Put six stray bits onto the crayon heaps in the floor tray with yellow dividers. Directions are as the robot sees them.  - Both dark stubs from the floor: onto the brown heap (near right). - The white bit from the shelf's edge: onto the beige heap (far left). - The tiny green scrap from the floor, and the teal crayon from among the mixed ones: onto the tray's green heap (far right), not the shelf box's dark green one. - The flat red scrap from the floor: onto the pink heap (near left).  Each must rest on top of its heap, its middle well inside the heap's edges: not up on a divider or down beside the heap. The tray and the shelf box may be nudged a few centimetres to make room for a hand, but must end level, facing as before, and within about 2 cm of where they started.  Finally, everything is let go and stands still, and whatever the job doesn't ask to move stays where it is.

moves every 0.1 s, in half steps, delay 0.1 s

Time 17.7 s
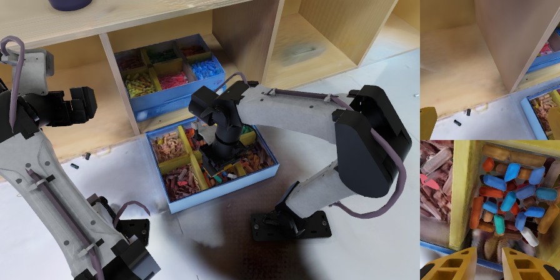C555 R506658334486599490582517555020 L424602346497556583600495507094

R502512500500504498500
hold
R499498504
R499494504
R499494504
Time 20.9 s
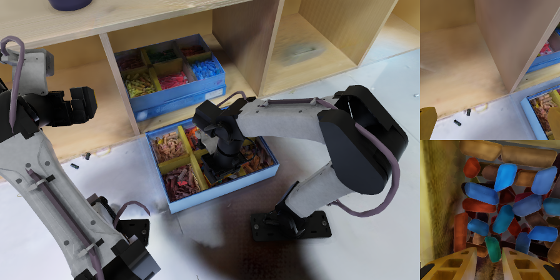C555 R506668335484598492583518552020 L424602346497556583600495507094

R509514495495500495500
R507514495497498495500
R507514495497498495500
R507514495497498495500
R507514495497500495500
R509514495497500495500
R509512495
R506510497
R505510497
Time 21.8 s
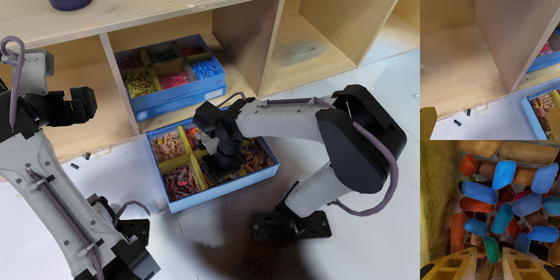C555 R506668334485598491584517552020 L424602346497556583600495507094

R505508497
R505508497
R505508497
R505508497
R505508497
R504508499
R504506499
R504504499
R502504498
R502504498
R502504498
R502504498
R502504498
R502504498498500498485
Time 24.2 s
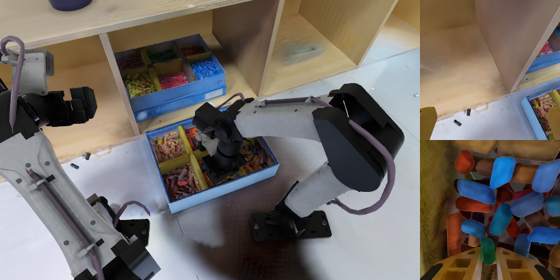C555 R507669334486599490584517552010 L424602346497556583600495507094

R491402519509502507491
R490376527511506512491
R491394563513504508491
R496420590512502504491
R509454624513504496491
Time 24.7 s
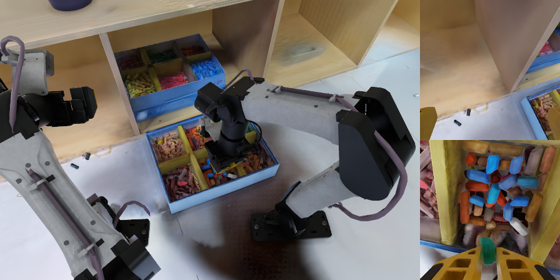C555 R509654337488599490586515548010 L424602346497556583600495507094

R520474648513504492491
R530482664516506488491
R531480668516506488491
R531482656516504488491
R528484645516504490491
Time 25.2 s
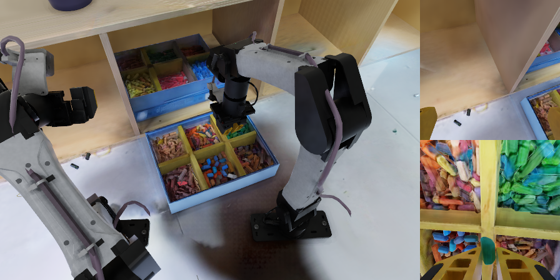C555 R514653367495600494591507540010 L424602346497556583600495507094

R523518608511500491491
R517550579509500493491
R510562544505498495491
R505558521
R498544502
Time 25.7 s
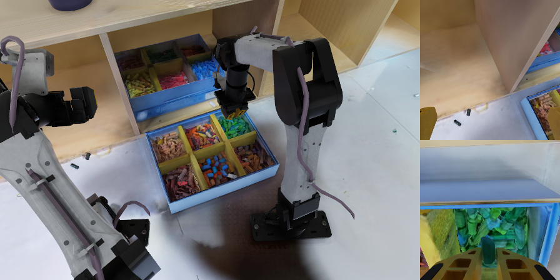C555 R518662385500600498593501538010 L424602346497556583600495507094

R490532497
R490518499
R492508501
R492504501
R492504501
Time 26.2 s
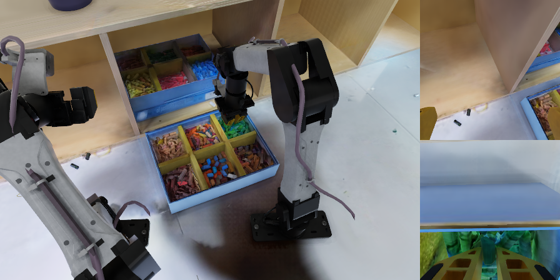C555 R518668384500600497592501538010 L424602346497556583600495507094

R492502501
R492502501
R494502501
R492502501
R492502501
R492502501
R494502501
R492502501
R494502501
R494502501
R494502501
R494502501502500500514
R494502501502500500509
R494502501502500500506
R496498499
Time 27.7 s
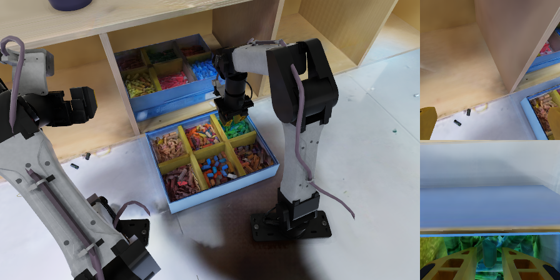C555 R518668384501600498592500538019 L424602346497556583600495507094

R496498501
R496496499
R493474509506500503500
R490450517509500505500
R490434515509500505500
R489418519513502506500
R503396523515500506500
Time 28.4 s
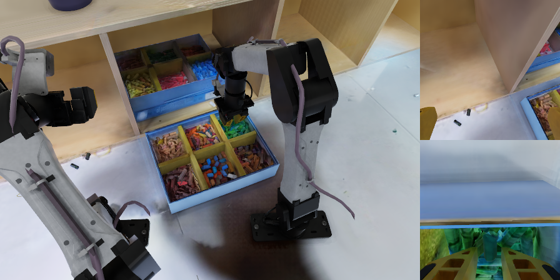C555 R518667384501600496592500538019 L424602346497556583600495507094

R519374523515500506500
R565396511513500506500
R611430497512500504500
R652462497510498503500
R666484499510494501500
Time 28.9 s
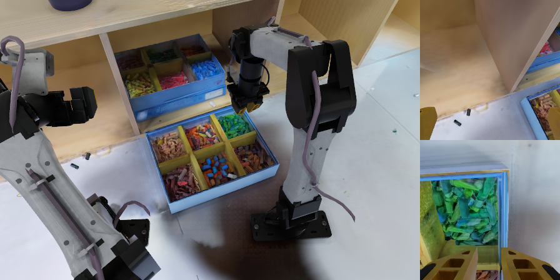C555 R530654384500600498594500535019 L424602346497556583600495507094

R670492528508490499517
R668492554508486499517
R658492572506484499509
R650496583502484500500
R632494599502484500500
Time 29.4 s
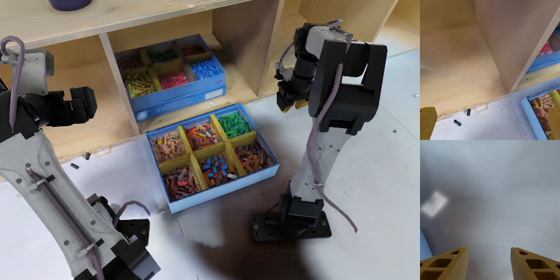C555 R566656391500600499595501531035 L424602346497556583600495507094

R619492615504486499500
R599500617508488499500
R584510605508490499500
R566522580508492497500
R551532566510494497500
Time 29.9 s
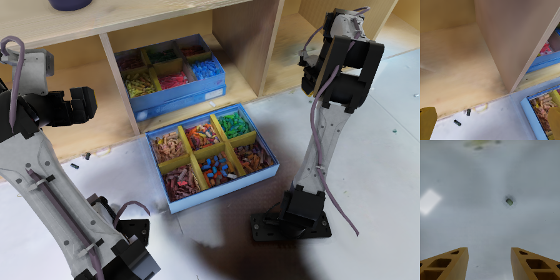C555 R588661412500600497594501535035 L424602346497556583600495507094

R528534532506496499500
R515534508500496500500
R498518502
R486514500498500502500
R490508503
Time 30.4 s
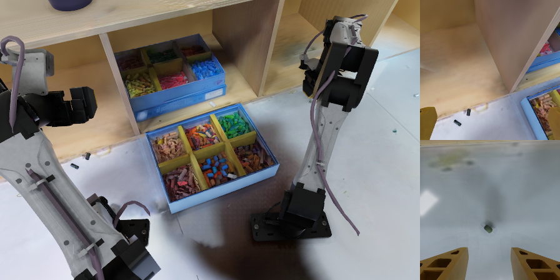C555 R591669416501600498593500537035 L424602346497556583600495507094

R494504501
R496500501
R496500501
R496500501
R496500501
R496500501
R496500501
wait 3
R500512500
R502526500
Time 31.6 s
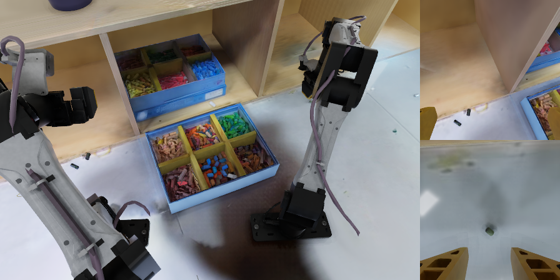C555 R591670417501600498593500536035 L424602346497556583600495507094

R500536498
R501536494
R501532494
R501526496
R500516498
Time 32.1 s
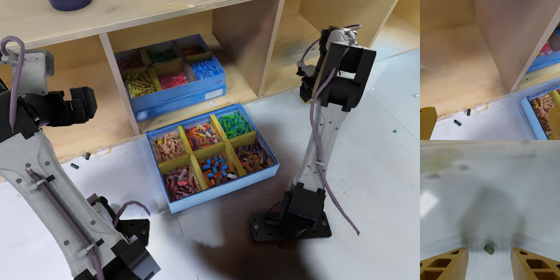C555 R591676417501600498593500536035 L424602346497556583600495507094

R500510498
R500508498
R500508498
R500508498
R500508498
R500508498
R500508498
R500508498
R500508498
R500508498500500502464
R500508498500500502464
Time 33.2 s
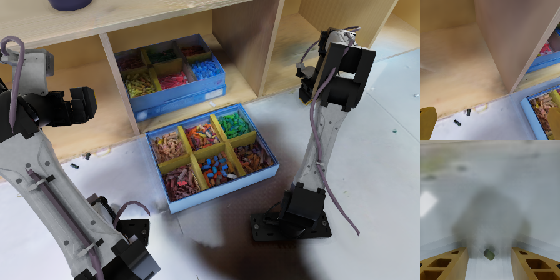C555 R591677417500600499593500536024 L424602346497556583600495507094

R501506496498500502488
R501502494498500502493
R503502494498500502493
R501502494498500502493
R503502496
R501502496
R503502496
R503502496
R503502496
R503502496
R503502496
R503502496
R503502496
R503502496
R503502496
R503502496
R503502496
R503502496
R503502496
R503502496
R503502496
R503502496
R503502496
R503502496
R503502496
R503502496
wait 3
R503460505504500499493
R505418511510500497493
R495378505513498496493
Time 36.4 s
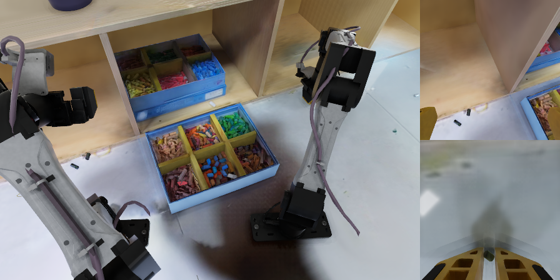C555 R590676415499600497593502536008 L424602346497556583600495507094

R484346498517498494493
R449356463519498495493
R417372442523500493493
R381404411517500496493
R367438397512500498493
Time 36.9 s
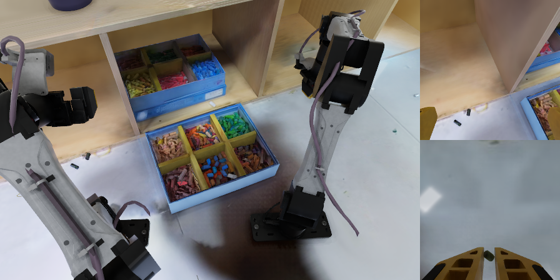C555 R581659406500600497593501538008 L424602346497556583600495507094

R356458401508502499493
R351460411510506499493
R345458422510508499493
R345460424508510501493
R348456449512512502493
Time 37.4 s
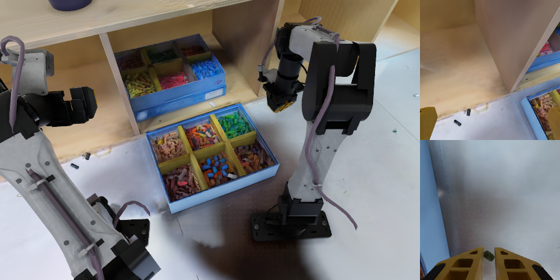C555 R549655385501600497590501543008 L424602346497556583600495507094

R349452469516514504493
R380500475510516503493
R410544477504518501493
R454568484500516500493
R482578483496512499493
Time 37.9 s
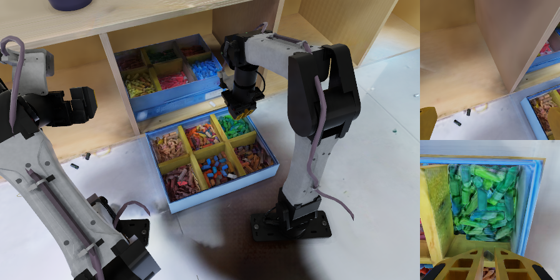C555 R522657379501600500591499542008 L424602346497556583600495507094

R499554492500510500493
R499532496502506500493
R498514498
R498508498
hold
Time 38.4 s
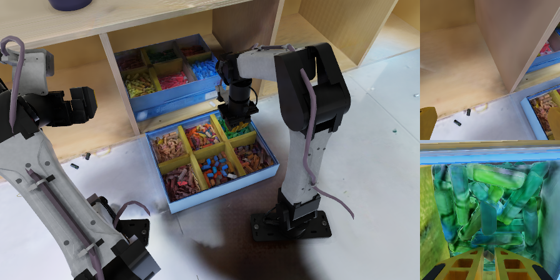C555 R521668377502600497592499538008 L424602346497556583600495507094

hold
hold
hold
R498496500
R498494502
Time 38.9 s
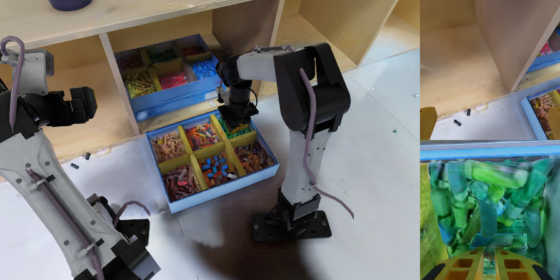C555 R521668377502600497593499538008 L424602346497556583600495507094

R498494502
R498494502
R498494502
R498494502
R498494502
R498494500
R500494500
R500494500
